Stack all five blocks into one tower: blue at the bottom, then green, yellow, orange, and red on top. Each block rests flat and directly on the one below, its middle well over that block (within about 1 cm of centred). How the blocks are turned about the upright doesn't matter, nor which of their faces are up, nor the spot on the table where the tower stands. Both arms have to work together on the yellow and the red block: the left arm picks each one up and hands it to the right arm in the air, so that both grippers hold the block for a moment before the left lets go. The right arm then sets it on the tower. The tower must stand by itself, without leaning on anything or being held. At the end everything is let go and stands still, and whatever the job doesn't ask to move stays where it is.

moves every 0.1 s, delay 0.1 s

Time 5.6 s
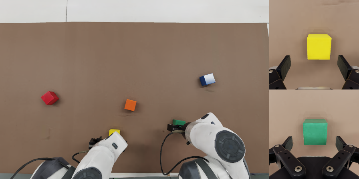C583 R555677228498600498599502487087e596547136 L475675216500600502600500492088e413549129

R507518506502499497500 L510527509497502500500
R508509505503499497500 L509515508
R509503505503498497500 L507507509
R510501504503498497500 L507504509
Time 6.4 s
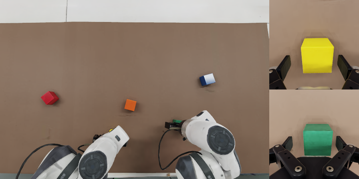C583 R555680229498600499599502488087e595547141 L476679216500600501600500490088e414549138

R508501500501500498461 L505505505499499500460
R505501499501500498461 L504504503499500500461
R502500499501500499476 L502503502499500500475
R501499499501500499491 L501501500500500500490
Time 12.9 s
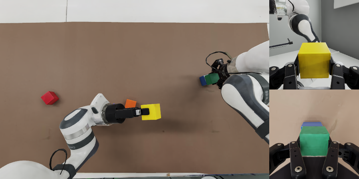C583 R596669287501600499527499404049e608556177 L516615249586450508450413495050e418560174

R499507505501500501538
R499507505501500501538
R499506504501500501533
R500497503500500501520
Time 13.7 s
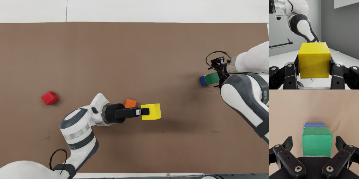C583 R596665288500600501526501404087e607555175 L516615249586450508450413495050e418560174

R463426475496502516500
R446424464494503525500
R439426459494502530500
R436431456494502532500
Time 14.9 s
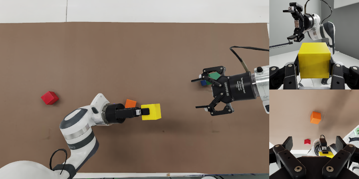C583 R545618260427568492510498401087e600547149 L516615249586450508450413495050e418560174

R425468458500501525500
R430485467501500517500
R436498476503500511500
R447505485504500507500
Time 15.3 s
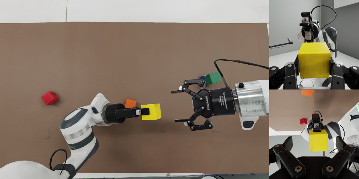C583 R524616250416554491508496400087e598546143 L516615249586450508450413495050e418560174

R455506490504499506500
R467501493504499506500
R474497497503499506500
R482493499503499506500
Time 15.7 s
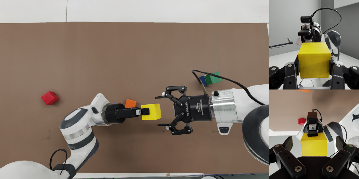C583 R516620248417555491508497400087e596547142 L516615249586450508450413495050e418560174

R485490501503499507500
R487488501503499507500
R488488501503499507500
R488488500503498506500
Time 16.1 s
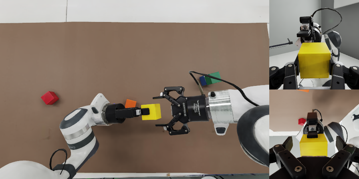C583 R515620248416554492508497400087e596547142 L516615249586450508450413495050e418560174

R488488500503498506500
R490490500503499505500
R493492500502499504500
R496495500
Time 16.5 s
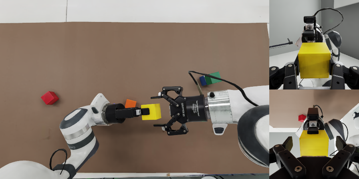C583 R513618248414551492509500400087e596547142 L516615249586450508450413495050e418560174

R499497500
hold
hold
hold
R500499499499500500460
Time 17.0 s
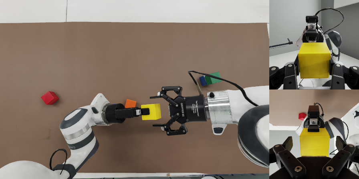C583 R513618248414550493509500400087e596547142 L516615249586450508450413495050e418560174

R499499499499500500460
R499499499499500500460
R500499500499500500460
R500499500499500500460
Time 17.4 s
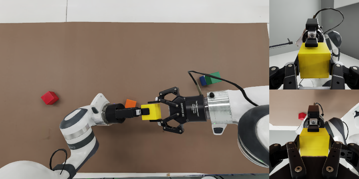C583 R513618248414550492509500400049e596547142 L516615249586450508450413495050e418560174

R500499500500500500460
R500499500500500500460
R500499500500500500460
hold
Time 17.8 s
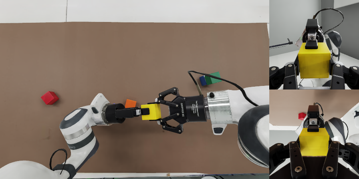C583 R513618248414550492509500400049e596547142 L516615249586450508450413495050e418560174

hold
L500500500500500500539
L500500500500500500539
L500500500500500500539
L500500500500500500532
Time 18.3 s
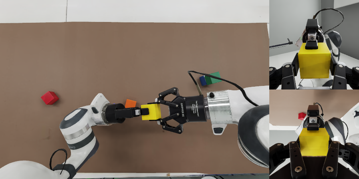C583 R513618248414550492509500400049e596547142 L516615249586450508450413495067e418560174

R507496501 L493504499500500500521
R514492502 L486509498500500500509
R536491508500500496490 L467518498498499504500
R556492515501499492490 L450526496496499509500
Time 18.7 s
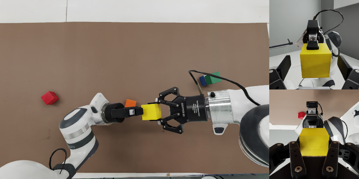C583 R516616249414550492509501400049e597546143 L513618251587452510452412496088e416559174

R576502523503498482490 L437528496491498520500
R585511529504497474490 L431523496487496531500
R586520534504496469490 L430512494485494538500
R583526537504495467490 L430501490484492541500
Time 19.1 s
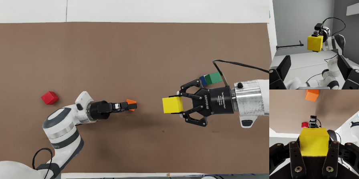C583 R537617256425566493512503401049e598547145 L498629256596476517474404506088e411556166

R580531541504494467490 L430497487484492542500
R580534544504494467490 L430500486484491542500
R580536547504495467490 L431504489484492540500
R580536549505496466490 L433508492485492539500
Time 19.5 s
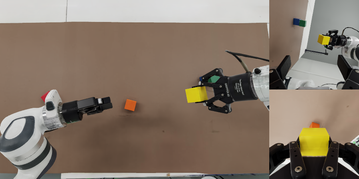C583 R560626266451587493519503402049e601547152 L478629257594523525517404524088e402549144

R577537548506496467490 L441511495487493534500
R575536547506496468490 L447512497489495529500
R567536543506496471490 L460510498493497519500
R561536539506496474490 L469508498496499511500
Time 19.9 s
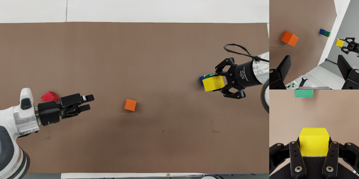C583 R582637277481598495524500403049e604550162 L461631258580554526543418537088e400548133

R550536533505497480490 L481507496498500506500
R541536528504498485490 L490506493499501503500
R529534521503499490490 L495505492499502502500
R519531516503499493490 L497505492
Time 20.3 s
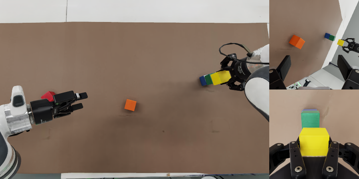C583 R595649285495600498526499403049e606552170 L457631259578556527545419539088e400548132

R512524511502499495490 L497505492
R509518507502499495490 L497505492
R508511505503499495490 L497504492
R508506504503499495490 L498503493
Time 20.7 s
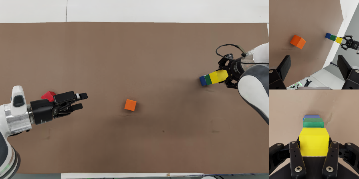C583 R595654286495600497526499403049e607554173 L457632258577558526547420538088e400548132

R507503503503499495490 L499502493
R507503503503499495490 L499500494
R507503503503499495490 L499499496
R507503502503499495490 L499497497
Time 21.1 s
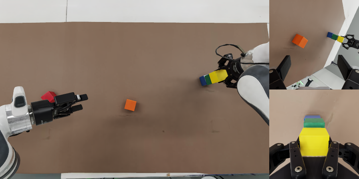C583 R596655287497600498526499404049e607554173 L456633257578558525547421539088e400548132

R506503501502500495490 L500497498
R504502499501500497490 L500497498
R502500499 L501498498
R501498499
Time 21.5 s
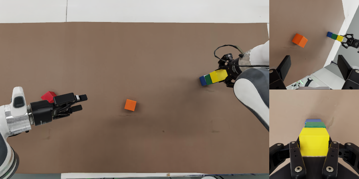C583 R597656287499600499527500404049e607554173 L456633257578558525547421539088e400548131

R502497499
R501497499
R501497499
R500498499
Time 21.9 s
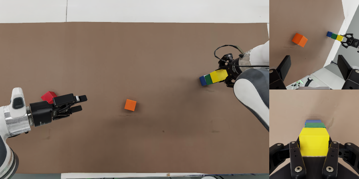C583 R597655287500600500527500404049e607554173 L456633257578558525547420539088e400548131

R500499498
hold
hold
hold
hold
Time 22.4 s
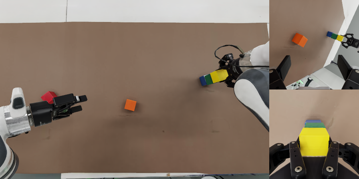C583 R597655287500600500527500404049e607554173 L456633256578558525547420539088e400548131

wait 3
R500502500 L494503502500499501500
R500505500 L488507503
R501506501 L471516505497498508500
R501507502 L455525507494497514500
R501505503 L440532510491495522500
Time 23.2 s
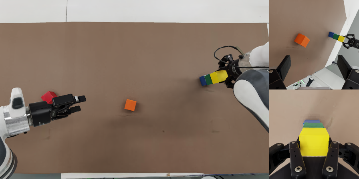C583 R597656286500600499527499404049e607554172 L451636256574563523551424541088e400548131

R500504504 L433536513489493528500
R500503504 L431537517487492531500
R500503504 L432538519487492532500
R500503504 L433540522486493532500
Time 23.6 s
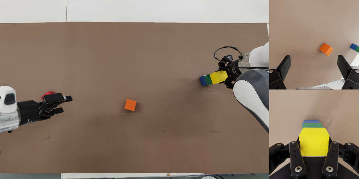C583 R597656286500600499526499404049e607554172 L430645256550585518568449553088e401548133

R500503504 L433542523486493532500
R500503503500500500538 L434543524486493531500
R500503503500500500538 L436542524486494530500
R500503502500500500538 L443538522488495524500
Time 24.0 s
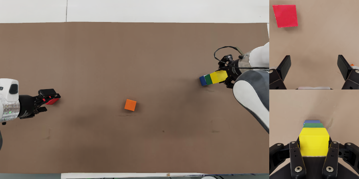C583 R598657287500600500526500404061e607554173 L407657259513599507576486564088e402548142

R500503502500500500532 L450534520490496518500
R500494502500500500520 L463527516493498510500
R500485501500500500507 L472521512495499505500
R497473500 L483513509497500502500
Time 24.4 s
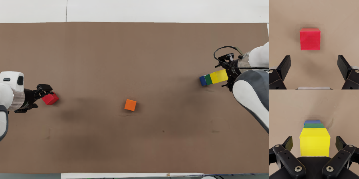C583 R598657287500600500527500404087e607554173 L397664261501600502575498566088e402549150

R495463499 L489508508
R475464489498502501500 L493505507
R456469480498504502500 L495505507
R431482471497509505500 L495505507
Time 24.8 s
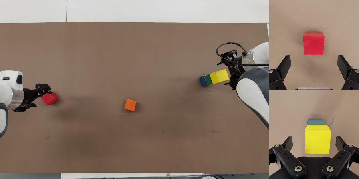C583 R594650287501600501525501403087e605553171 L396664262501600501575498567088e401550152

R414491464496513508500 L495505507
R407500457495515510500 L496505506
R407505454495517510500 L497505505
R409508455496517510500 L499504503
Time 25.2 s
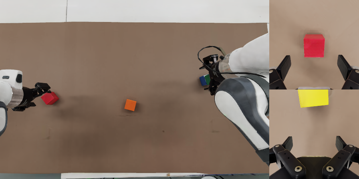C583 R564650278494600498510499401087e600552168 L395666263500600501575499567088e401550153

R410509458497518510500 L500502501
R411511459497518511500
R411511459496518511500 L500498498
R413511460496518511500 L500497497
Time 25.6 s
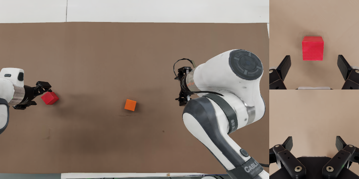C583 R537655267486599498493497400087e596552166 L395666264500600500575500566088e401550155

R413512462496518511500 L500498497
R422512467497514509500 L500498497
R431512472497511508500 L500498498
R449509480497507506500 L500498498
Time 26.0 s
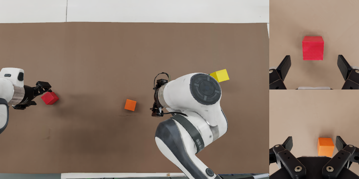C583 R516659259480598500481496402087e593552166 L395666264500600500575500566088e401550155

R463506486497504505500 L500498498
R479503493497502504500 L500498498
R487500497497502503500 L500498498
R492497499498501503500 L500498498
